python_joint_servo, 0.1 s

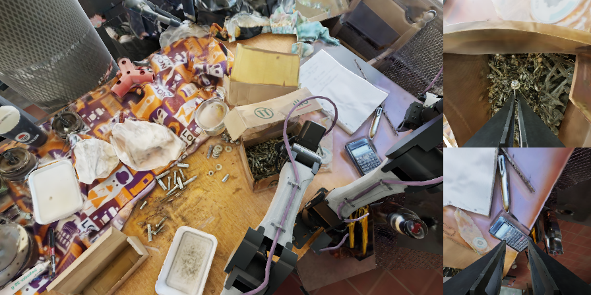R joints -94 108 93 -72 -1 -22, -21 -593 142, 2 -4 -100, -95 -31 0, 33. L joints -73 145 128 -50 -7 43, 186 -318 47, 23 -31 -92, -86 37 -34, 4. Camera 146 3 794, 25 -24 -94, -69 -72 0
right.servo_j([-1.637, 1.887, 1.616, -1.260, -0.019, -0.377])
right.gripper.move(0.033)
left.servo_j([-1.281, 2.537, 2.226, -0.881, -0.128, 0.756])
left.gripper.move(0.004)

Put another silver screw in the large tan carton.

right.gripper.move(0.034)
left.servo_j([-1.271, 2.541, 2.276, -0.869, -0.154, 0.748])
left.gripper.move(0.002)
